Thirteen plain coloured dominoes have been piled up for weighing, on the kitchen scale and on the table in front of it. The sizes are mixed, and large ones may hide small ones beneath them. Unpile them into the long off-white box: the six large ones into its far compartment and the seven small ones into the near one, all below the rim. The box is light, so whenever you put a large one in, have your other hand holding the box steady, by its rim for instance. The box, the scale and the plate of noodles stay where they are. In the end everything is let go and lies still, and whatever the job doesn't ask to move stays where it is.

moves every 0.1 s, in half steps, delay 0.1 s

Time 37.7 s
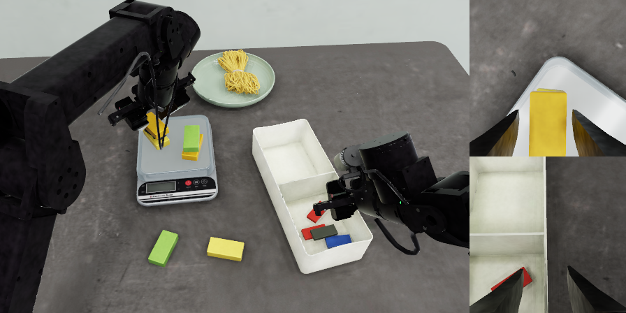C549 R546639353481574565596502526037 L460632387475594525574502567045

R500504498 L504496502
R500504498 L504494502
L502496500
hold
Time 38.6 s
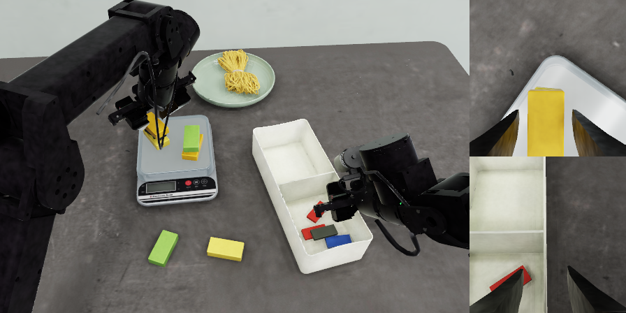C549 R546640353481574564596502527021 L461632387476594526575501566029

R500500500500500500480 L500500500500500500471
L500500500500500500473
L500500500500500500473
L500500500500500500473
L500486500
L502470500
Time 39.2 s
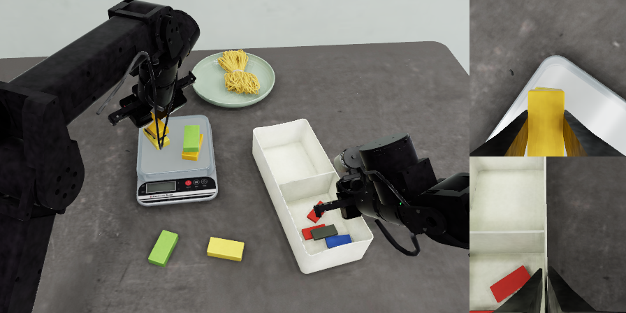C549 R546640353481574564596502527005 L461631387477594526575500566028

L519464494500514502490
L536472486498526504490
L571484480498548504490
L601490475502568502490
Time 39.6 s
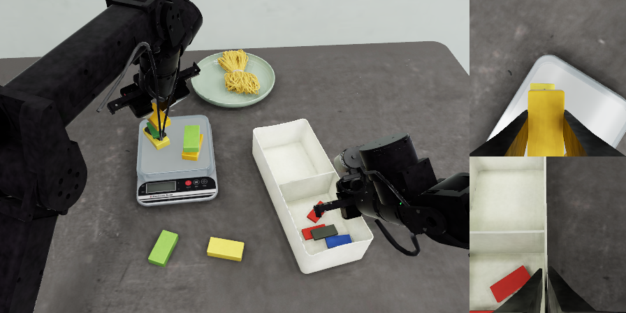C549 R546640353481574564596502527005 L466625386479593529584501555028

L609498476504580500490
L607500481504586498490
L600498485506588499490
L594498484506588499490
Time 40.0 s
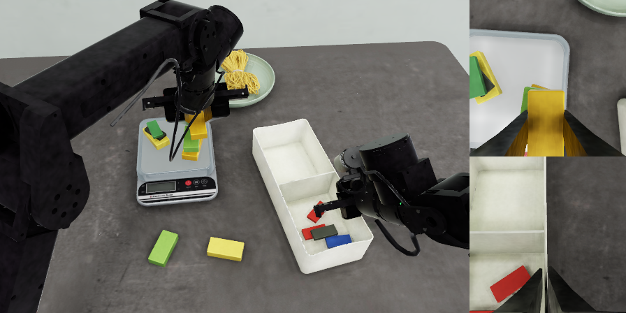C549 R546640353481574564596502527005 L487626381498593536600500504028

L596496484506590499490
L596496482506590499490
L597498480506590497490
L599504477504590496490
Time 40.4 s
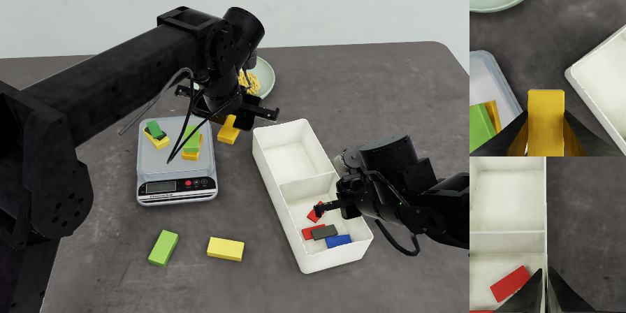C549 R546640353481574564596502527005 L501625378517592534590500456028

L606512473502592496490
L608516469502592496490
L596538466501580494490
L584556467501570492490
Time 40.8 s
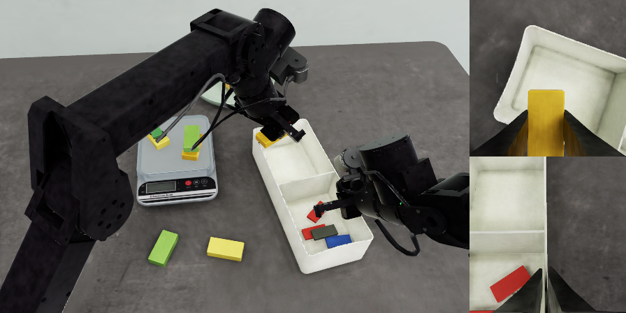C549 R546640353481574564596502527005 L523628374538591519547499412028

L557574478498548496490
L534584486498528500490
L519568494500514502490
L512548499500506500490
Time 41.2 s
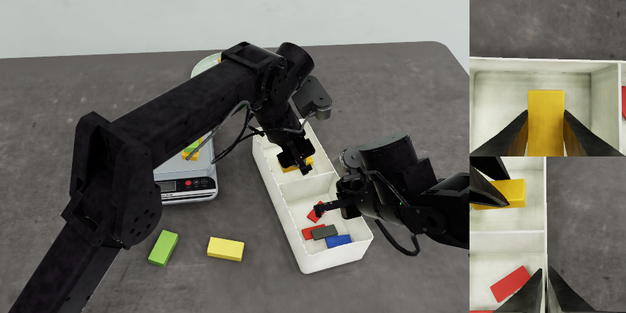C549 R546640353481574564596502527005 L530642371540591509527498404028

L508528501
L506520501
L506512501
L506506499
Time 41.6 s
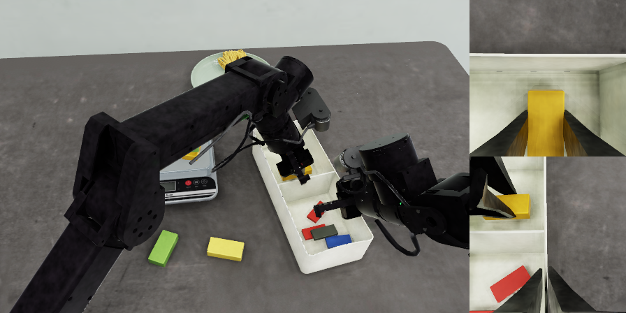C549 R546640353481574564596502527005 L530645371540591509526498404028

L506504499
L504506498
L504504498
L504504498
L504504498
L504502498
hold
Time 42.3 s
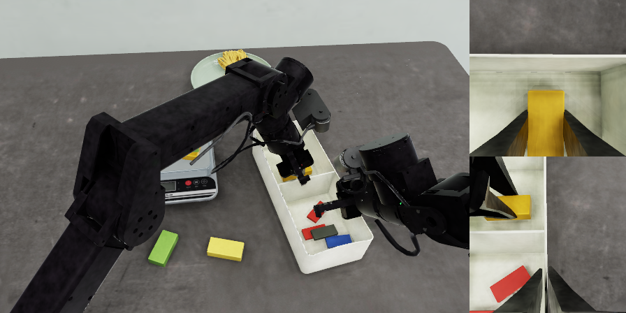C549 R546640353481574564596502527005 L530646371540591509526498404028

hold
hold
hold
L500500500500500500514
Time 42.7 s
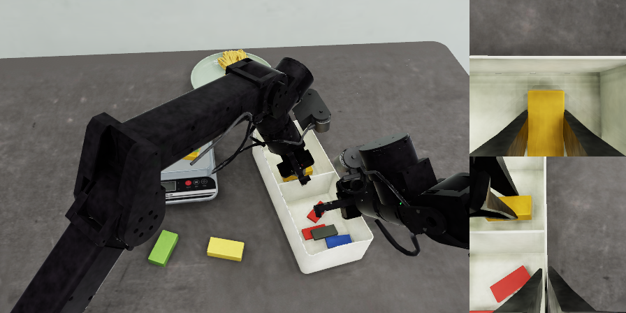C549 R546640353481574564596502527005 L531646371541591509526498403028

L500500500500500500508
L500502500500500500505
hold
hold
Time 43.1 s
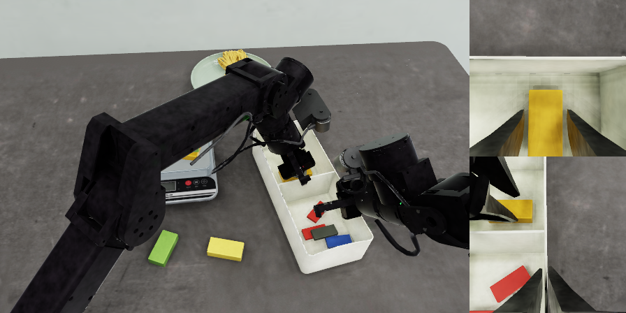C549 R546640353481574564596502527005 L531646371541591509526498403036

hold
L494488497
L488476497
L470444495500496500500
L454418493500494500500
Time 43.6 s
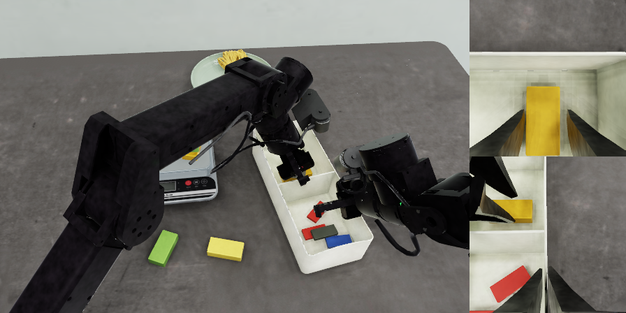C549 R546640353481574564596502527005 L529643370540591508526497403036

L429420504500466502500
L410436510498440504500
L408460518499420506500
L411470525499414506500
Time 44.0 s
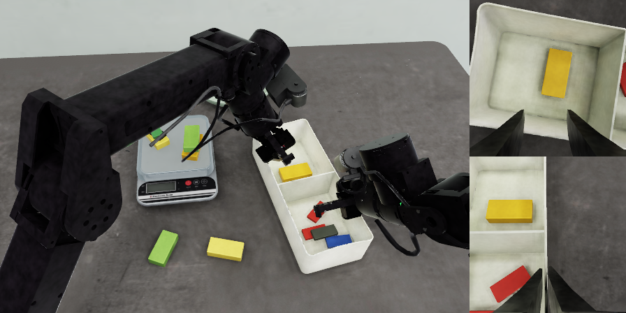C549 R546640353481574564596502527005 L513630370534592519554498416036

L415478527500412504500
L415480525498410504500
L411478525498410504500
L405478520496410504500
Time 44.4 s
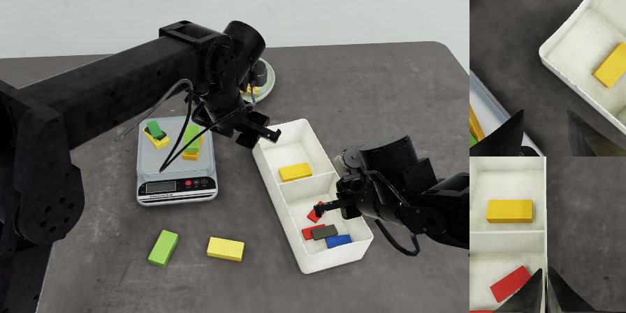C549 R546640353481574564596502527005 L498627374517594531590498456036

L404478518496418504500
L406476518498428504500
L428478512500450504500
L449482507502470502500
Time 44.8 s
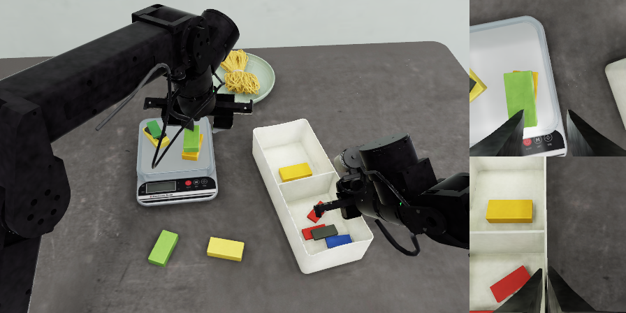C549 R546640353481574564596502527005 L482625377501595532600499499036

L472488503502486502500
L486490502502494502500
L492492501
L494492499
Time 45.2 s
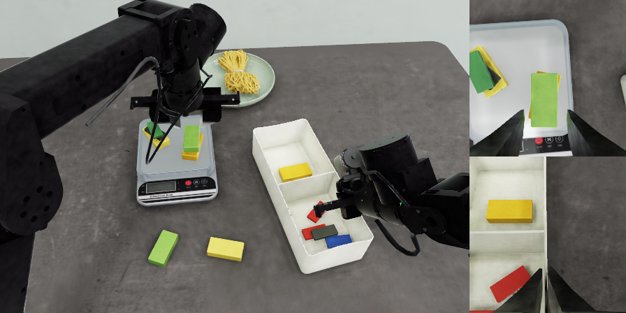C549 R546640353481574564596501527005 L480624377500595532600499503036

L494494499
L494494499
L494494501
L496494502
L498496500
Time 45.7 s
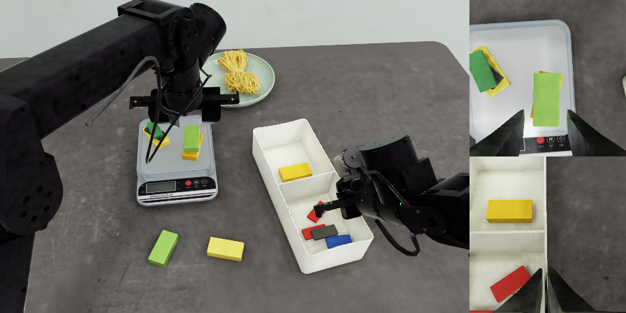C549 R546640353481574564596501527005 L479624377499595532600500504036

hold
hold
hold
hold
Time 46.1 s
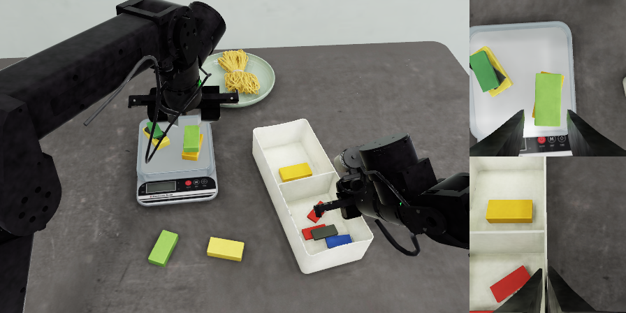C549 R546640353481574564596501527005 L479623377499595532600500505036

L502510504500500500509
L503520508500500500509
L504538515500502500505
L504554519500504502500
L502548516
